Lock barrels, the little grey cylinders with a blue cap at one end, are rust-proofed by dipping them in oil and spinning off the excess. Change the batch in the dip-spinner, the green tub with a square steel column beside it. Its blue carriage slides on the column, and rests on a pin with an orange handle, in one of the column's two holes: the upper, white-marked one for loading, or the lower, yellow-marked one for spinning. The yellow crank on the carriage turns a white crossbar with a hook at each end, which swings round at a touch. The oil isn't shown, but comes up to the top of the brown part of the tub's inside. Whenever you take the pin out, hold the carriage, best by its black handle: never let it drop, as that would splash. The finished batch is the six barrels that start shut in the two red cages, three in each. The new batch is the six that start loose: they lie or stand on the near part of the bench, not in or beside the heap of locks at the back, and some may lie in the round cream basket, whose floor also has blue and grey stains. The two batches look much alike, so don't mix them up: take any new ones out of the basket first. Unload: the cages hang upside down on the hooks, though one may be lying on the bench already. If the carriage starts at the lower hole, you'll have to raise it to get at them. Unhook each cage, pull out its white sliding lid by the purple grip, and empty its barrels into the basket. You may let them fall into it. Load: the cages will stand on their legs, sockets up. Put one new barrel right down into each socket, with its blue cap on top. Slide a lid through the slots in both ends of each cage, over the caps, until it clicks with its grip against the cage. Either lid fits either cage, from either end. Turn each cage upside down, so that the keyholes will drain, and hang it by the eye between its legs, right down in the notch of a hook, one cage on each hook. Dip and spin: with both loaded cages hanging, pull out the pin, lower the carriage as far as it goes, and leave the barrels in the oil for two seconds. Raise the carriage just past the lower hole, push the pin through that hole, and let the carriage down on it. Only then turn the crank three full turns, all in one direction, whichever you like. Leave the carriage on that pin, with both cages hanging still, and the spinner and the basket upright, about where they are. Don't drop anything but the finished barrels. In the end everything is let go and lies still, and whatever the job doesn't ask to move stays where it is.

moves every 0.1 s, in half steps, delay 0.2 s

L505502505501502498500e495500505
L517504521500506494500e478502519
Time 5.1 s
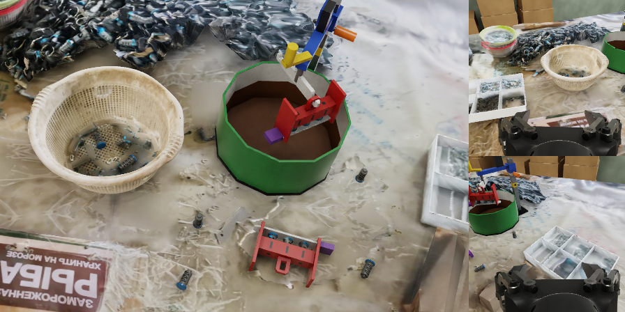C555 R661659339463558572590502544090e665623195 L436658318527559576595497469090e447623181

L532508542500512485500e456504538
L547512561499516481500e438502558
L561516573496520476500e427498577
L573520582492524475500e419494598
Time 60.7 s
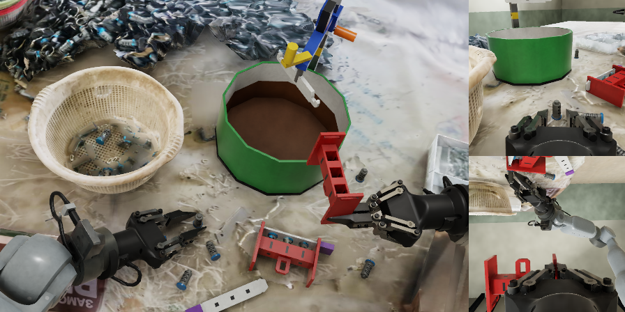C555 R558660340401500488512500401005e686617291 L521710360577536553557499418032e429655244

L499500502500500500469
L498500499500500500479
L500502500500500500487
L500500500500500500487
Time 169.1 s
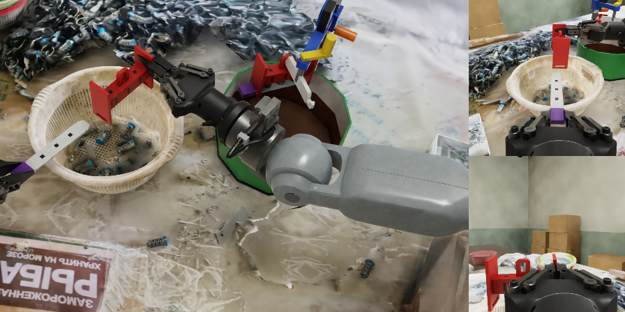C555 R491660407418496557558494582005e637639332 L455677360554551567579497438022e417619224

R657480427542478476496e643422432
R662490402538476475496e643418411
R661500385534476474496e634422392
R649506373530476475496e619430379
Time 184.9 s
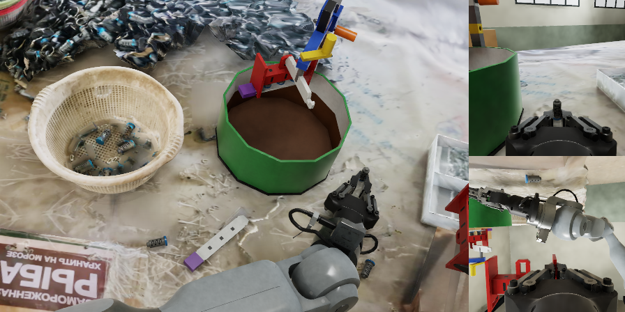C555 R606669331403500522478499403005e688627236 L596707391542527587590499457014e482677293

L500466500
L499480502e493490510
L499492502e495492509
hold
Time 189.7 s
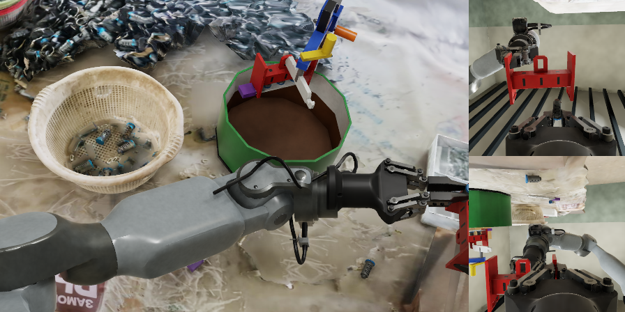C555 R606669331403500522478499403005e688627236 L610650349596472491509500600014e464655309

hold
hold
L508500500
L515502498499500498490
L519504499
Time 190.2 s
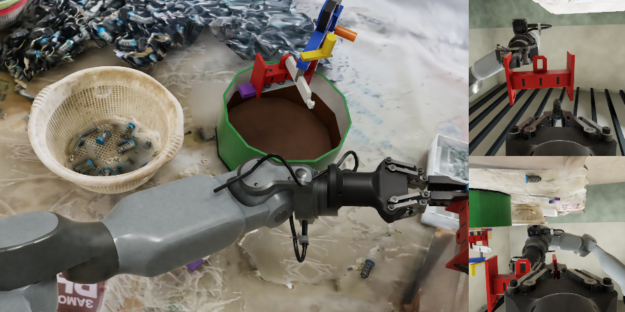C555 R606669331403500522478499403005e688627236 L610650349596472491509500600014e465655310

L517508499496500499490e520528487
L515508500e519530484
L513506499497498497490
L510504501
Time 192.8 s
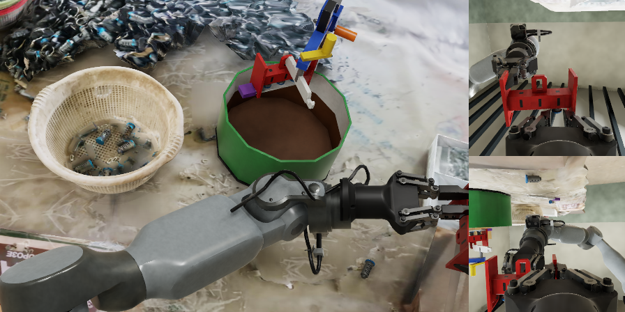C555 R606669331403500522478499403005e688627236 L616656349595470492509502600022e473666304

hold
L493498502
L487498503
L483496501
L485494500
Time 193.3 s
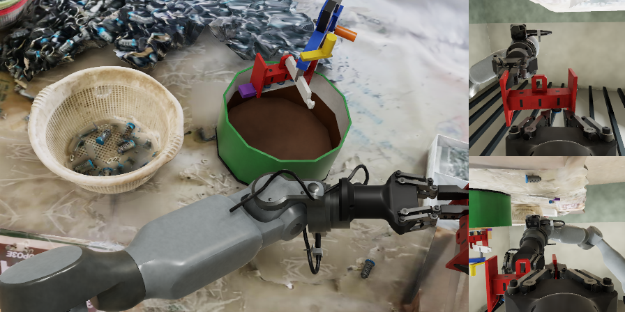C555 R606669331403500522478499403005e688627236 L615656349595470492509502600022e473666304

L487494501
L491494502
L489484501500500500506e494504492
L487474501500500500506e490502491
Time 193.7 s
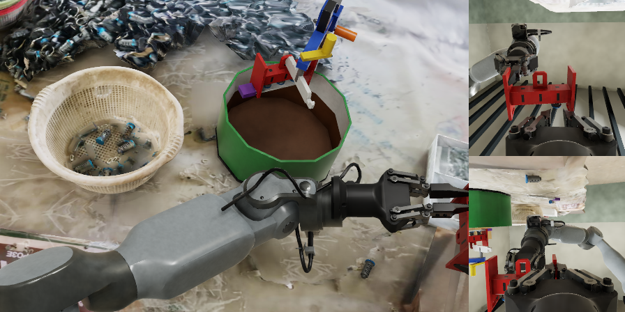C555 R606669331403500522478499403005e688627236 L613655349595470492509502600022e470666303

L485470500500500500505
L488478499
L494486500
L498494501
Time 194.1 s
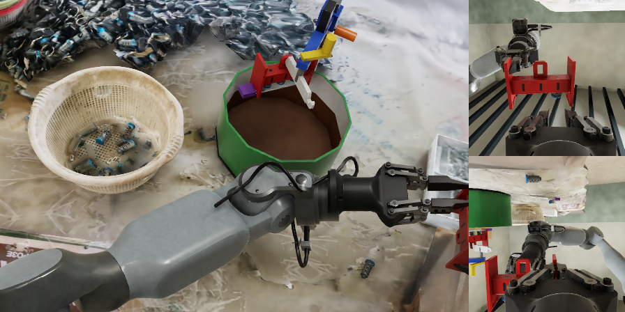C555 R606669331403500522478499403005e688627236 L610652349595470492509502600027e468666302

hold
hold
L495506496500502506500e490488507
L480526488506506522500e459454520
L453554481512510545500e421412532
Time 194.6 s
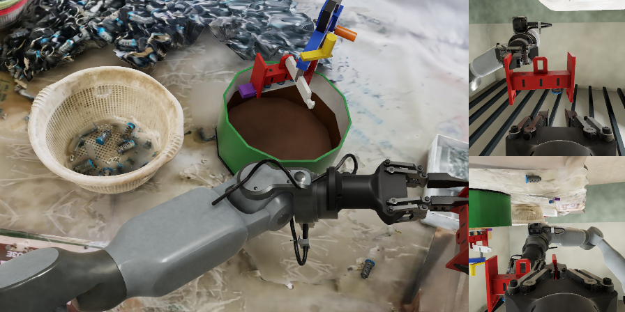C555 R606669331403500522478499403005e688627236 L610651349595471492509502600028e466663303

L418578481516508563500e394372529
L381588488516502569500e383350511
L357588493514496568500e387348487
L351572498510492561500e405364467
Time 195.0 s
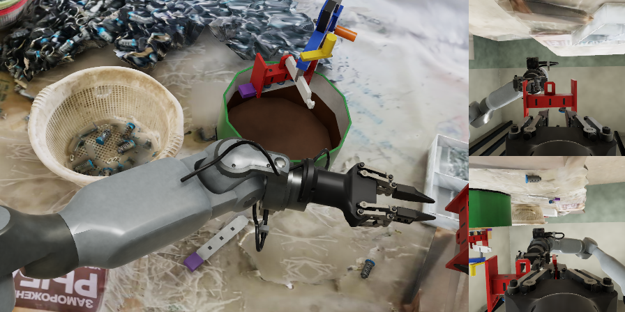C555 R606669331403500522478499403005e688627236 L597664348599506487513499599028e451646306

L371550500506490547500e428392461
L418526498503492528500e459434470
L469510493501498511500e483474487
L495502495
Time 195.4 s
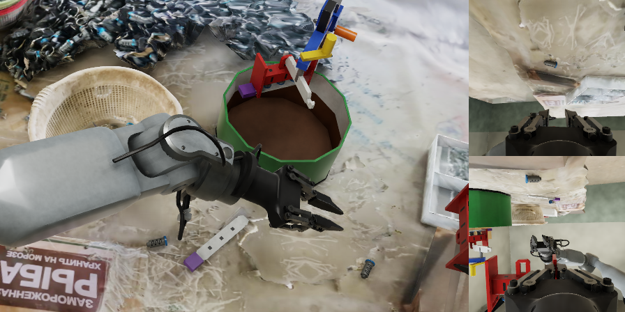C555 R606669331403500522478499403005e688627236 L570678349590544495507497600028e433622302

hold
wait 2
L488512499500498506500e497490497
L448542502499494525500e488464492
L392572509498490545500e478434481
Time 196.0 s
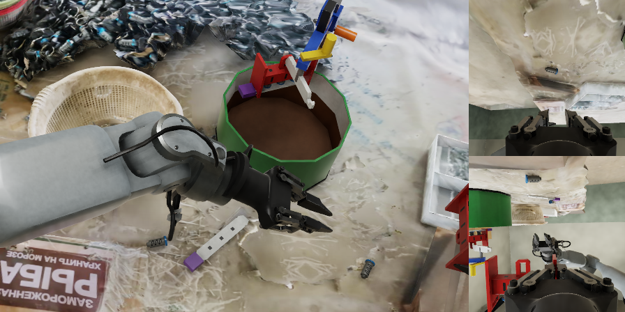C555 R606669331403500522478499403005e688627236 L567679348588547495507497600028e431617300

L340584516496484559500e471414469
L305578516496476565500e469406454
L290562510497472563500e470410444
L301540499497472555500e475426441
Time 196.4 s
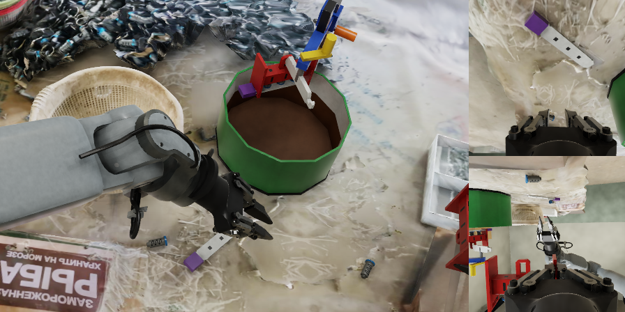C555 R606669331403500522478499403005e688627236 L542694350567574501498500600028e427605295

L338524492496476543500e481446449
L401510491497486524500e488468468
L462502496499494510500e496488486
L492500498
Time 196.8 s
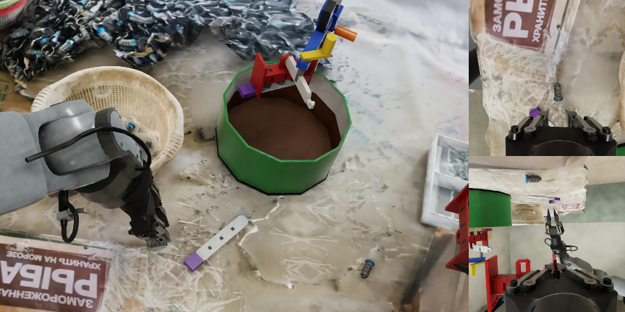C555 R606669331403500522478499403005e688627236 L505702351536593508480499598028e422592286

hold
hold
hold
hold
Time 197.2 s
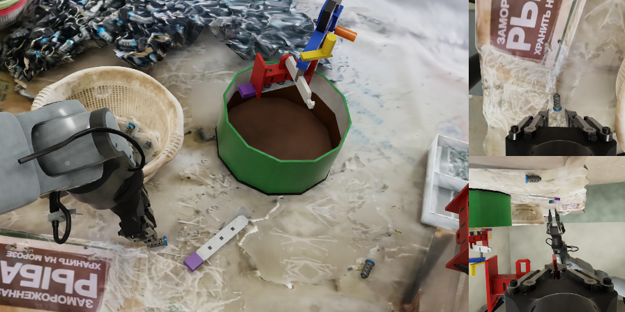C555 R606669331403500522478499403005e688627236 L502702350533594509478499598028e422591284

hold
L502512501
L506524502500496500500
L508530500
L508528500498496499500
L506526502498496499500
L505524504500496500500
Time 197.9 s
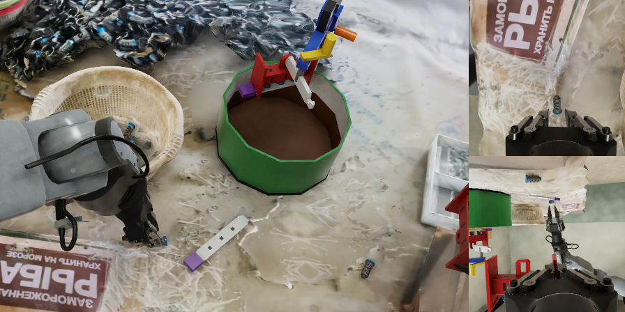C555 R606669331403500522478499403005e688627236 L504706350533594510476499597028e423592286

L503516503e508494515
L504510501e509490513
L499508502
L499506502500498500472
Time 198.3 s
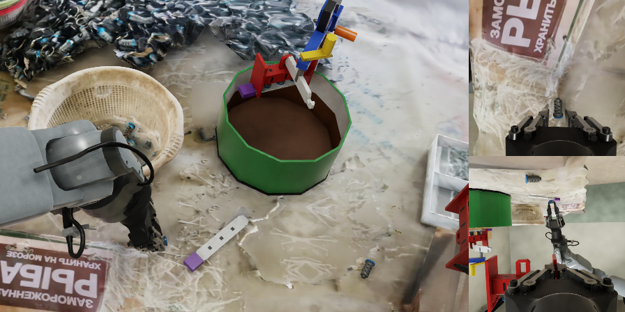C555 R606669331403500522478499403005e688627236 L505710351533594510474499597028e424593289

L500504500500498500472
L498502499500500500482
L498502499498500499487
L498502499498500499487
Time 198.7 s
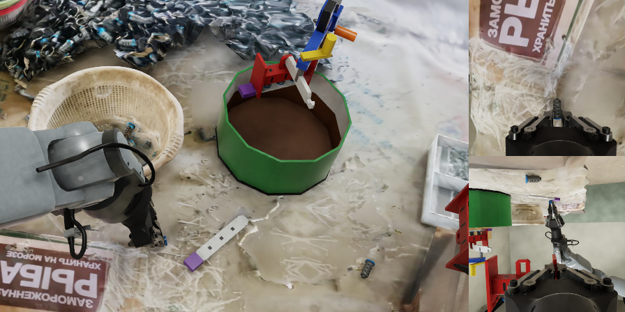C555 R606669331403500522478499403005e688627236 L505711351533594511474498596014e424593290

L498502499500500500487
L498490499
L498478499
L500470500
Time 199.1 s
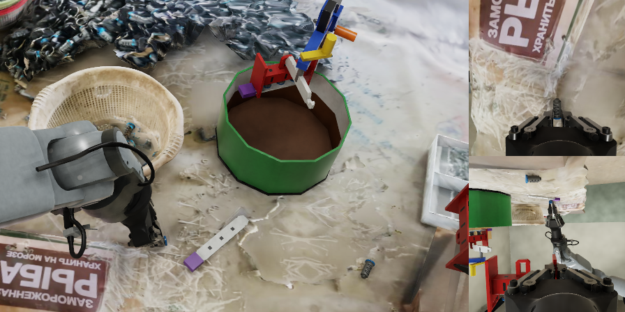C555 R606669331403500522478499403005e688627236 L505711351533594510474499597014e424593289

L502468501e502474494
L502468501e504472495
L499470502
L500484500
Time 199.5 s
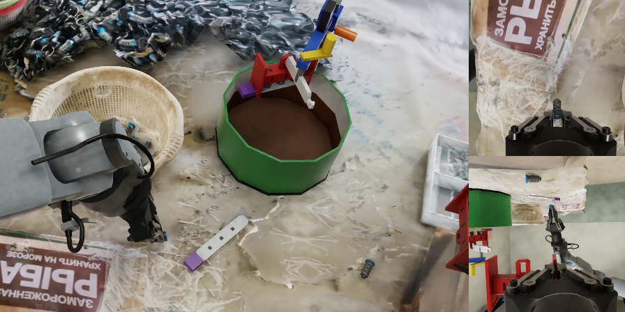C555 R606669331403500522478499403005e688627236 L505705351533594510474499596014e424590288

L500494500
hold
hold
L510500501499502498490e503502505
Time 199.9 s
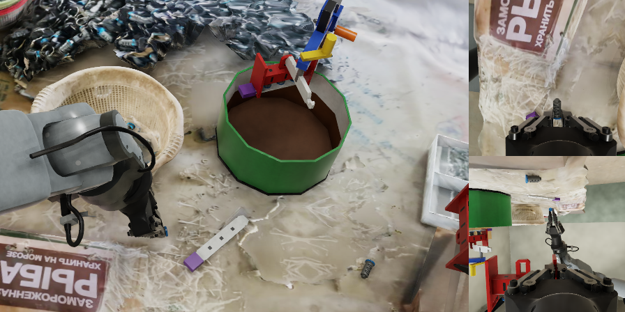C555 R606669331403500522478499403005e688627236 L505702351533594510474498597014e424588288

L543500504499506489490e509510521
L589498508498514479490e518524540
L633494508497522466490e529540560
L673484505498526456490e538558571
L699472493496530447490e547578577
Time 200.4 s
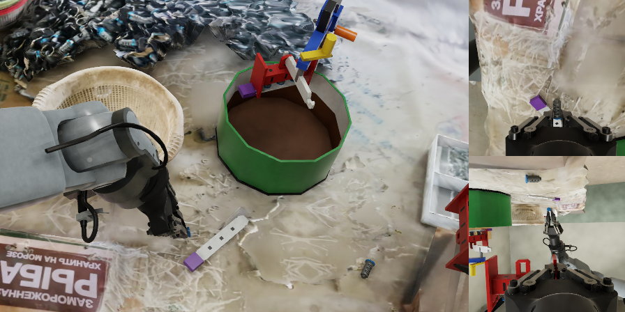C555 R606669331403500522478499403005e688627236 L518702351544589506482502598014e427591293

L721452481495530436490e558596576
L725430473493528428490e566614568
L717406467492524423490e572628555
L691388470491518421490e575636537
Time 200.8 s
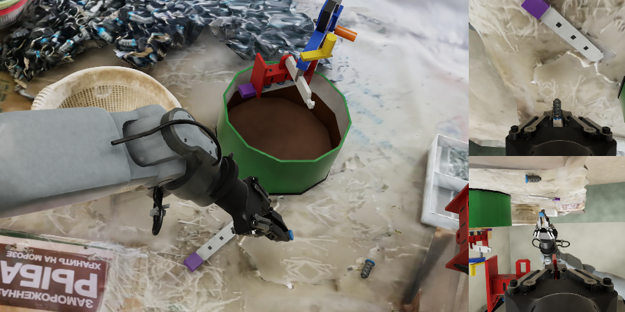C555 R606669331403500522478499403005e688627236 L561693348577564491506508600014e437607307

L660376478491512419490e578636520
L621378492490504423490e576630504
L584390505492498433490e567616490
L552410514493494444490e557596483
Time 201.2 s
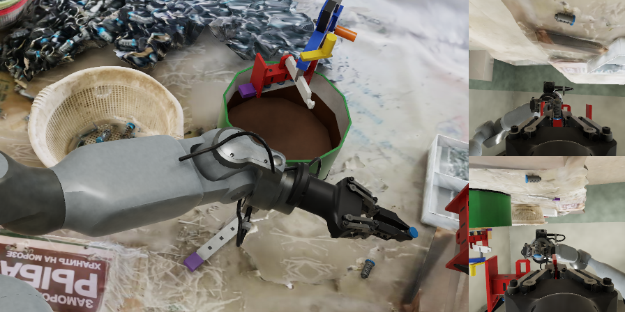C555 R606669331403500522478499403005e688627236 L598668341597511477523504597014e452633315

L529434516493492457490e545570481
L513466514494494476490e525542486
L504490507498496491490e510516494
L501496504
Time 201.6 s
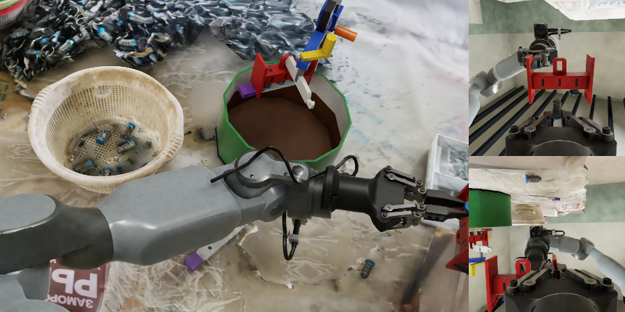C555 R606669331403500522478499403005e688627236 L608651343595475480521501598014e463650312

hold
hold
hold
hold
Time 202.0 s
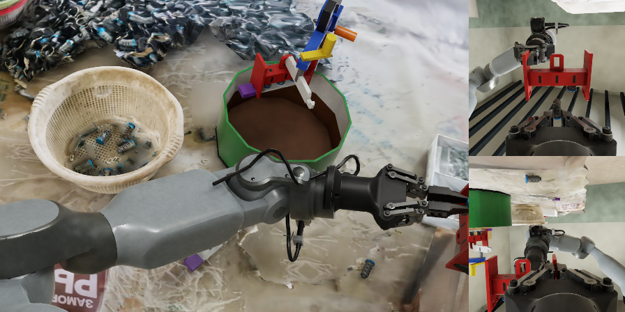C555 R606669331403500522478499403005e688627236 L608650344594473481519501598014e464652312

L507504498
L515506498
L520506495
L518506497501500498490e518530486
L515506498e519536483
L512504501
